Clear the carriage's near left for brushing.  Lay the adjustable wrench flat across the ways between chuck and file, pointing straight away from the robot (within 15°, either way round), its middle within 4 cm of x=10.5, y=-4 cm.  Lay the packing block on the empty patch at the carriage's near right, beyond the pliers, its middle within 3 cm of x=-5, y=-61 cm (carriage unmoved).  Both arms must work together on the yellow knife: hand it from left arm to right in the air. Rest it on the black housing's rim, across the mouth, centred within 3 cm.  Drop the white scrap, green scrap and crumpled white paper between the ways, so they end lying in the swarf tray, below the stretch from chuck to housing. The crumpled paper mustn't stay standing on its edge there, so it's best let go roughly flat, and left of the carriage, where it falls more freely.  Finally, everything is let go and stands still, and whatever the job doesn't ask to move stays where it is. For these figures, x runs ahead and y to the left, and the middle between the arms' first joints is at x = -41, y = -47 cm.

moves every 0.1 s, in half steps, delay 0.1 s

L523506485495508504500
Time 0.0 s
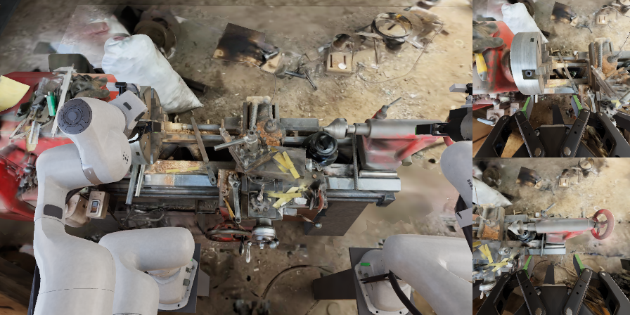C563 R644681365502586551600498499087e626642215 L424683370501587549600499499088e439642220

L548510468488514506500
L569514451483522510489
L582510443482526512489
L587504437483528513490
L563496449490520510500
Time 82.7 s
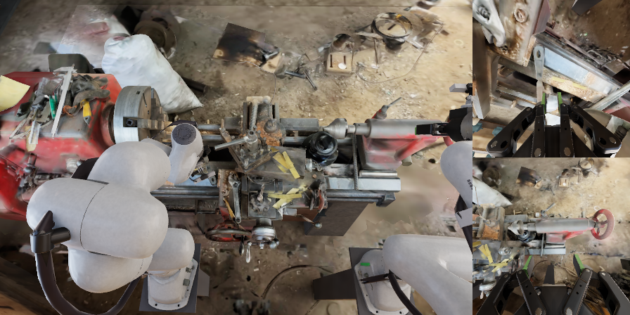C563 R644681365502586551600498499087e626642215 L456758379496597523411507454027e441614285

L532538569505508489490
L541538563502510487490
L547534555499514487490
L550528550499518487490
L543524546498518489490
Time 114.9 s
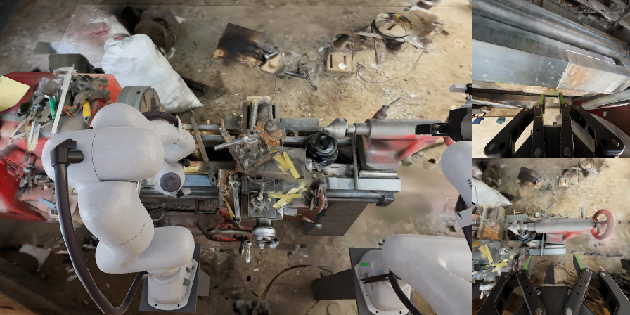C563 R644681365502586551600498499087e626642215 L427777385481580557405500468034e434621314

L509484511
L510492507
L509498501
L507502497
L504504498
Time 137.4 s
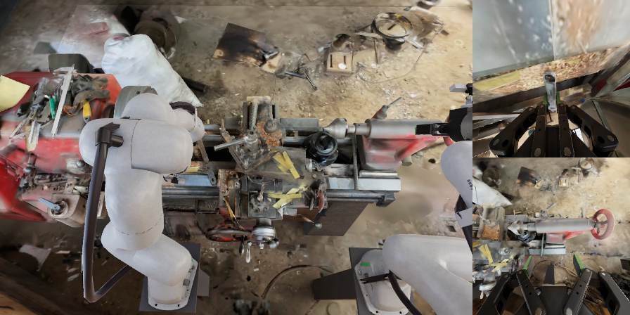C563 R644681365502586551600498499087e626642215 L431777399480581555403475502020e447626322

L512478521505500496490
L512478521505500496490
L512478521507500497490
L513478519508500496490
L513478519508500496490
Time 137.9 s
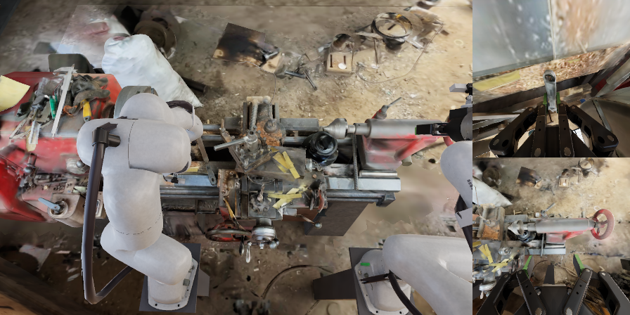C563 R644681365502586551600498499087e626642215 L431777399479582554403474502020e446625322

L513478519506500495490
L513478519506500495490
L513478519506500495490
L513478519506500495490
L513478519506500495490
L513478519506500495490
L513478519506500495490
L510478514505500496490e489492487
L504478505501500498490e492490484
L500478500500500500490e493488483
L500478500e493488483
L504478501
L511478505
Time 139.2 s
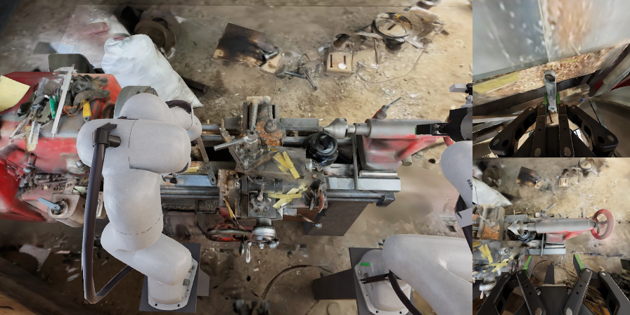C563 R644681365502586551600498499087e626642215 L429777399478582553404472502020e446625322

L516478509502500494490
L516478509502500494490
L516478509502500494490
L516478509502500494490
L516478509503500495490
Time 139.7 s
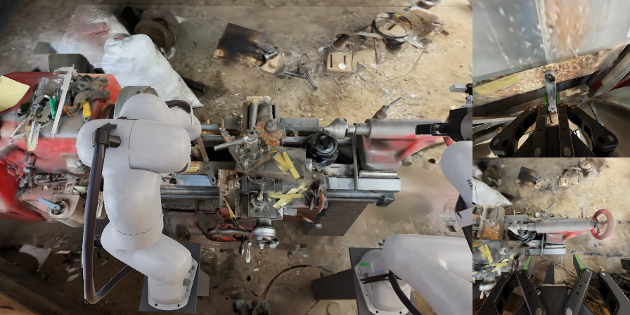C563 R644681365502586551600498499087e626642215 L429777398478582552404473502020e446625321

L512478514505500496490
L510480514
L507484510
L504492505
hold
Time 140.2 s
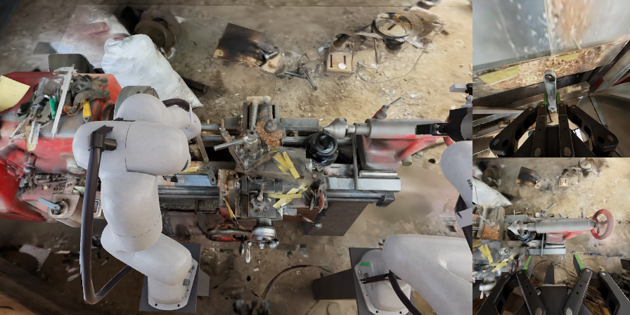C563 R644681365502586551600498499087e626642215 L431774400479581554403474502020e445624320

hold
L500504497
L498504496
L498504496
L497504498
L497504500
hold
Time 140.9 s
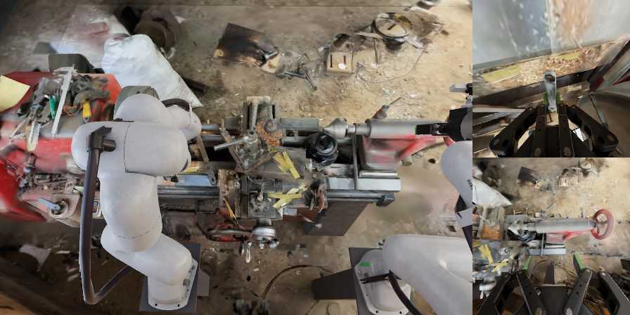C563 R644681365502586551600498499087e626642215 L431774399479582554403474502020e445624319

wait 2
L499502509
L498504516501500498490
L499504522
L500504524502500497490
L499510526
L499514526
L499520526
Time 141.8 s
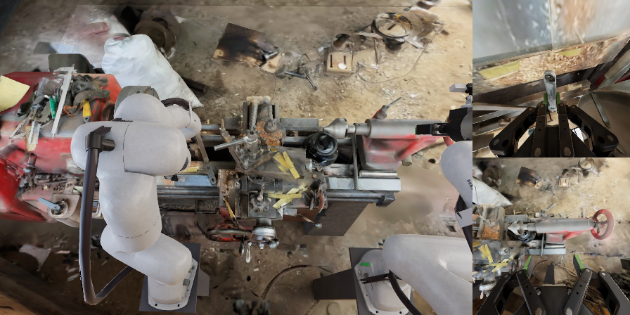C563 R644681365502586551600498499087e626642215 L431774401480581555403475502020e444624320

L499520522e497516528
L499520519e496514527
L498518516
L496514512
L496512512
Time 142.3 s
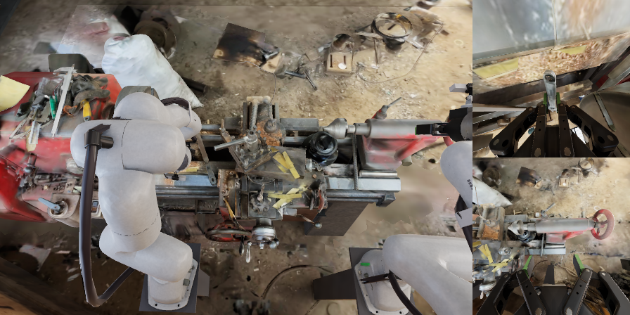C563 R644681365502586551600498499087e626642215 L431775402480581555403476501020e443625321

L499512512
L499512512
L500510507
L500508503
hold
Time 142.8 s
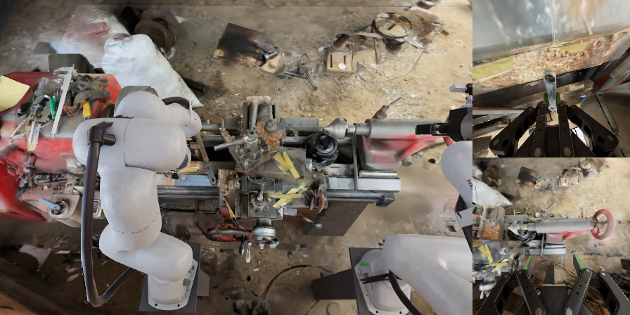C563 R644681365502586551600498499087e626642215 L431776404480581555403475502020e443626323

hold
L502496497
L502496497
L502496497
L502496497
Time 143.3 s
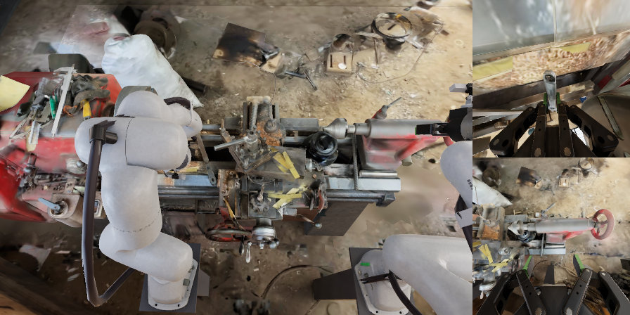C563 R644681365502586551600498499087e626642215 L431777404480581555403476501020e444626324

L500496497
L500496497
L500496497
L500496497
L500496497501502498514
L500496497501502498512
L500496497501500498512
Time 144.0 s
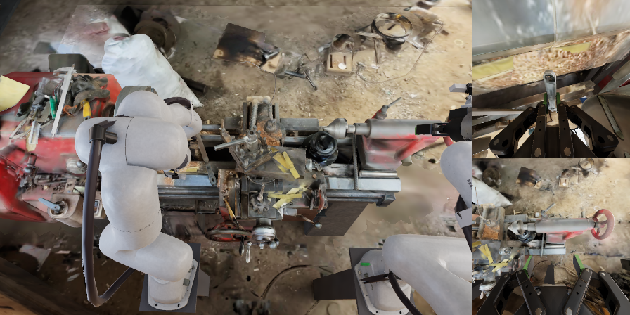C563 R644681365502586551600498499087e626642215 L431777404481581555403476502028e444626324

L501496498
L504498498
L502500497
L501502496
L499502494
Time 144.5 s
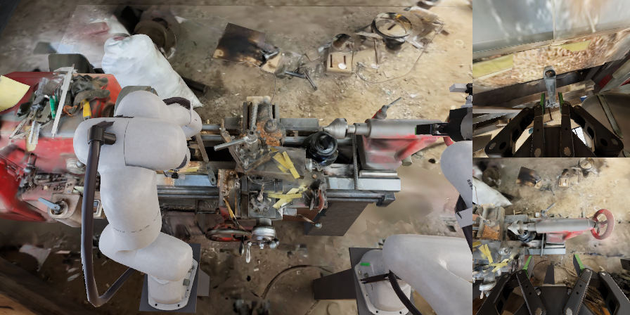C563 R644681365502586551600498499087e626642215 L431776404482581555403477502032e443626323

L499502494
L498502496
hold
R483504496493490500500 L510480485501498498500
R466506493488482499500 L524462473501498496500
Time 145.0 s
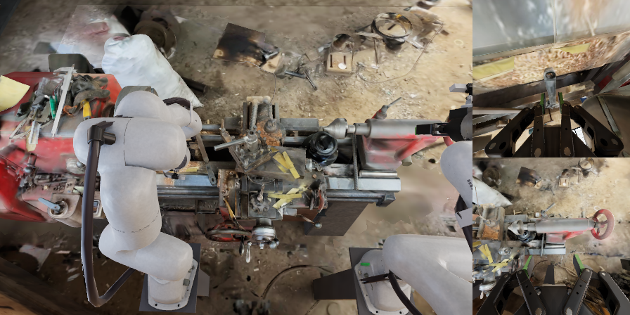C563 R644681365502586551600498499087e627642215 L431776404482581555403477502032e443626323

R451510490482474497490 L541452453497494488500
R441506490480470498490 L554446438494492481500
R446502493481472499491 L550450437494492481500
R448498497480472498495 L550456433496490478500
R450500498480472498495 L551462428495488477500
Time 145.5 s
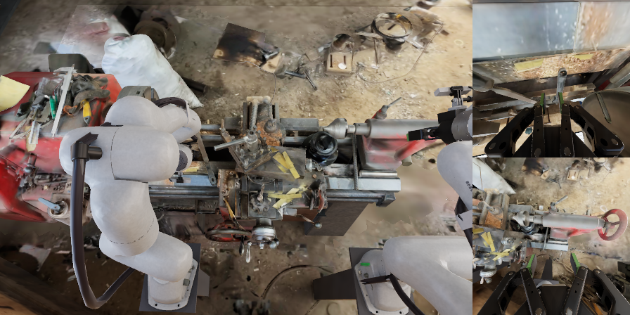C563 R636683362498590544599497512078e631641215 L439770395488584552401487498032e441621314

R450500498478472497495 L555466426495486472500
R447500499478472497494 L562464427494488471500
R447500499478472497494 L568464428495490469500
R447500499480472498495 L570462430495492469500
R457496501484478498500 L554470448497494476500
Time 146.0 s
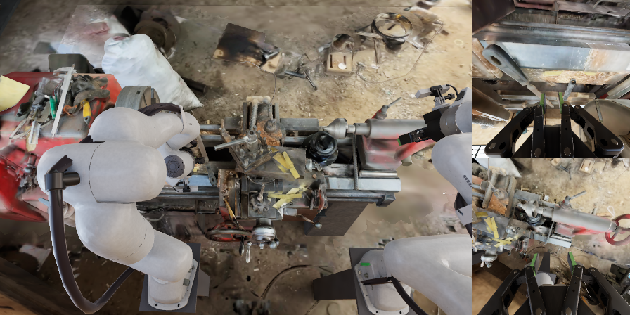C563 R628685361495594534596496527067e635637219 L448765381499588547401504491032e437617302

R458496500484478498495 L556466452496500478500
R455498497482476497495 L561462453493506478500
R452498495481474496495 L568458446492508477500
R457496499482478497500 L555464461493508483500
R454498499483476496495 L557458462492514484500
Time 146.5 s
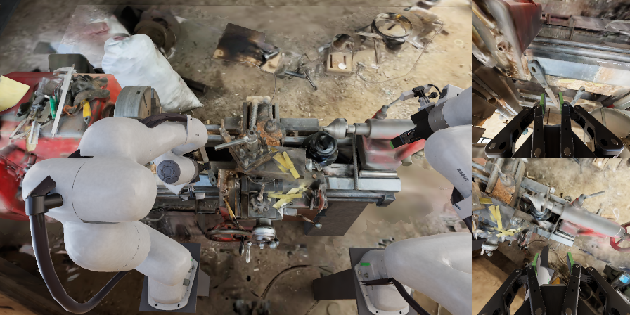C563 R622686359494597525592495539062e638634224 L459759370512590543402517491032e434615294

R450500498482474494495 L560454461489522485500e469498471
R449500496482474494495 L560452464488524486500
R439502493480468493494 L566444469485534490500
R430504492477464494495 L573438476483540493500
R427506489476460493490 L580438478482544497500e533500512
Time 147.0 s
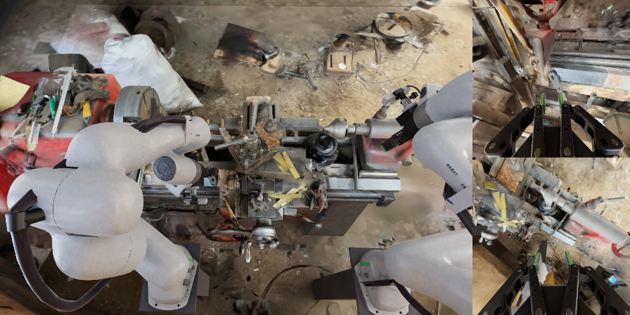C563 R613688358496599516584494554052e640629230 L470751359525592530403525504032e430614288

R425508491477460494500 L584444479482544502500e548500519
R440506494482468494495 L570460484488536503500
R446506496483470496500 L563484471488520506500
R450504494485472497500 L557504457489504509500
R450504491485470497500 L556514442487494511500
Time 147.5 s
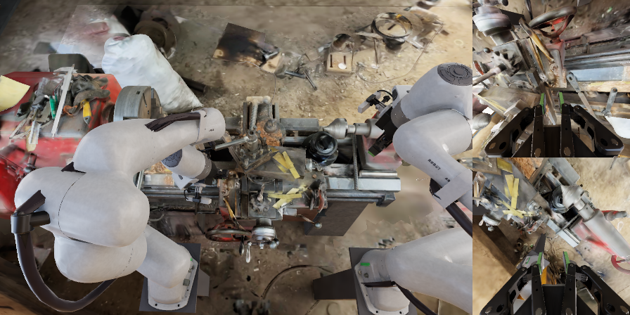C563 R604691356499600507571495570047e641625236 L482744352529594518405525520032e434614286

R460500494488476499500 L545512454490494510500
R454504492487474501494 L542518449494484508500
R451508490486470502494 L530528445497474510500
R451508490486470502495 L522528449499470509500e551502460
R446514486486466502500 L519538442503464510500e563506442
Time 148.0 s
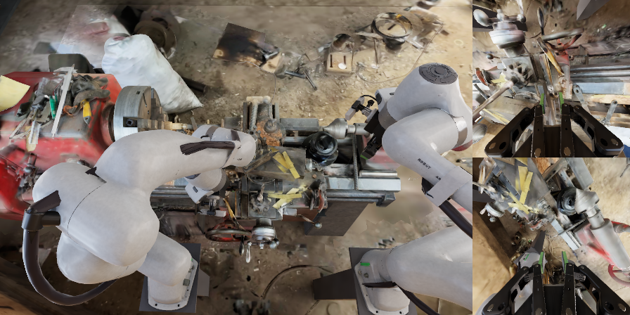C563 R597694354500600503559498580041e642623241 L490747340521597516402520509032e441614282

R440518484485462504500 L517542438506456509500
R451512490488470503500 L513528458507466507500
R449516488487468508500 L514528453509462509500e565518423
R448518490487466511500 L516526453509460509500
R456514493490472510500 L516520467508466506500
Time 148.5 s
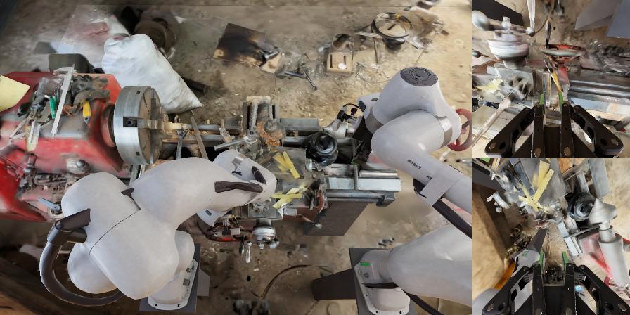C563 R591697351499600498545503589041e643622244 L491755330511598519401513489032e452616274

R459516495490474510500 L521522463507466505500e568532416
R461516497490476510500 L524518463506468502500e566538414
R463516496490476510500 L524514470506470502500
R465516497490480510500 L522508476505476503500
R471512499494486508500 L524500483503484502500
